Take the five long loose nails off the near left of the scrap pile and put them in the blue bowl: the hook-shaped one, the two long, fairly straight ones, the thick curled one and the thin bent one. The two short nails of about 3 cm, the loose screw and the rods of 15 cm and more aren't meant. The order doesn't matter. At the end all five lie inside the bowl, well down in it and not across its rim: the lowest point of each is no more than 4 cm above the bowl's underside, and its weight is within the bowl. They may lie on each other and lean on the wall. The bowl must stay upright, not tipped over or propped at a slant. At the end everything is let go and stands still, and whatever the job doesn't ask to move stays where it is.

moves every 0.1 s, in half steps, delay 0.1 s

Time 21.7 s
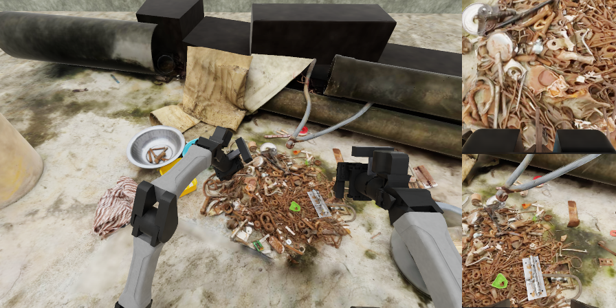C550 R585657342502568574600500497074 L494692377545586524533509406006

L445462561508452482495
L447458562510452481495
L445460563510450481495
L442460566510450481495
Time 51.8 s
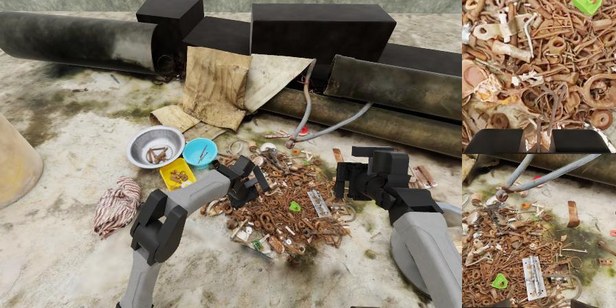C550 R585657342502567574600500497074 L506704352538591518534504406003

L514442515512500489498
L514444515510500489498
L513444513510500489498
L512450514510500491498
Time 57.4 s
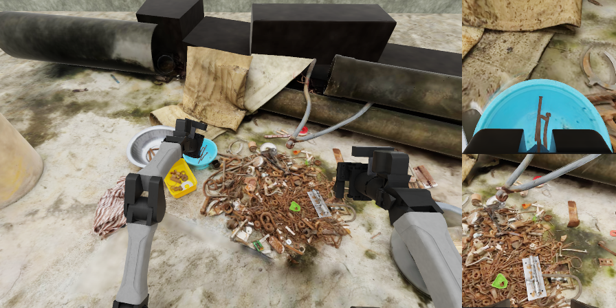C550 R585657342502567574600500497074 L461704415528573563591501459003

L486510518501498498514
L486502518501498498514
L486496518503498497512
L487496513
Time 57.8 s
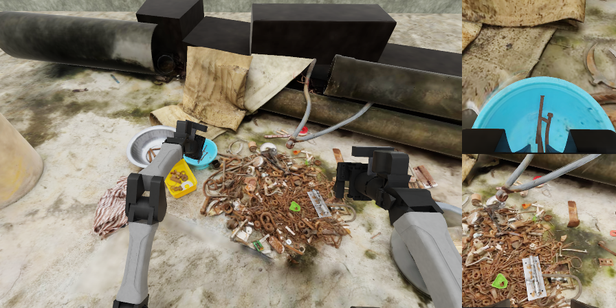C550 R585657342502567574600500497074 L460706416528573563591501459018

L488498509
L488498509
L488500509
L490498509
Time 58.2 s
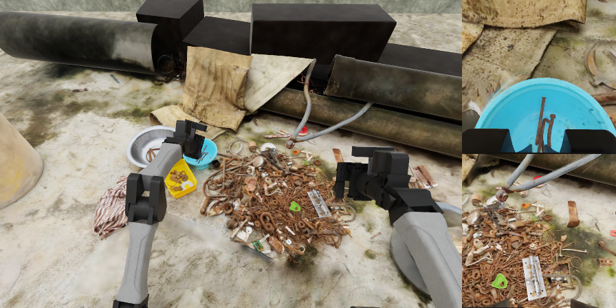C550 R585657342502567574600500497074 L459706416527573563591501460015

L496498507
L501498504
L504500501
L504500501
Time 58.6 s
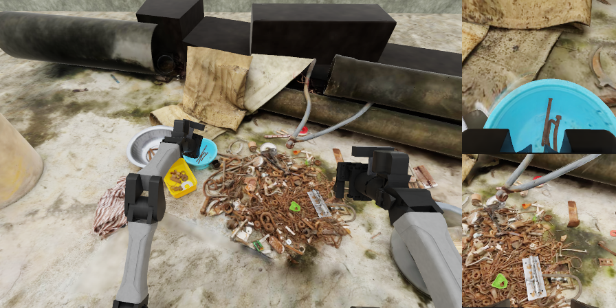C550 R585657342502567574600500497074 L458706417528572564592500460015

hold
hold
hold
hold
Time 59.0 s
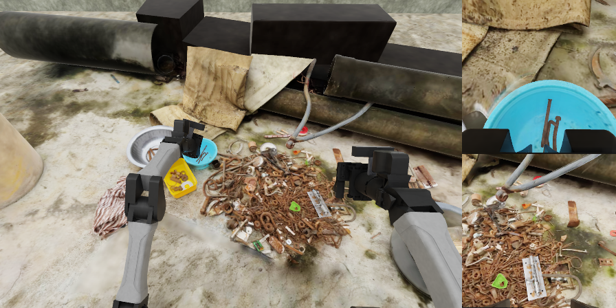C550 R585657342502567574600500497074 L459706417528572564592500460015

L502486501502500500500
L500472502504500499500
L501442506510500500500
L501416506514500499500
L515384484514504499500
L528352462513510501500
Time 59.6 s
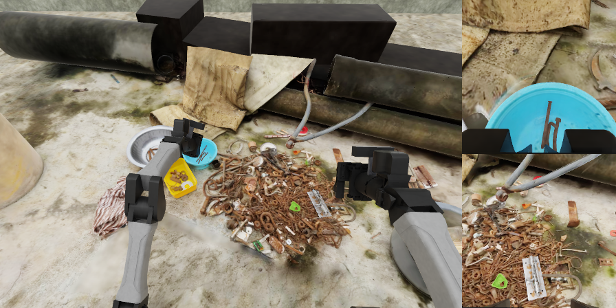C550 R585657342502567574600500497074 L459704417528571564592500460015

L523360466513508501500
L543392455511518503500
L555440437506528509500
L556478425499532513500
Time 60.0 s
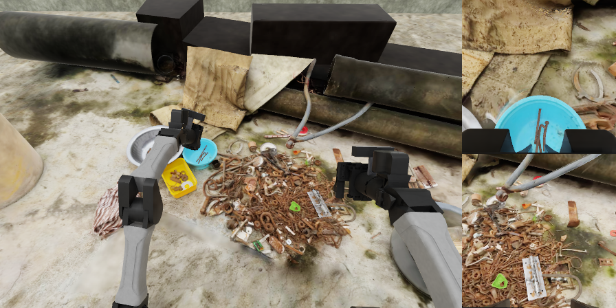C550 R585657342502567574600500497074 L463688413531568566589502455015

L561488419497536513500
L561482419499538515500
L552470428503536512500
L552466426505538511500
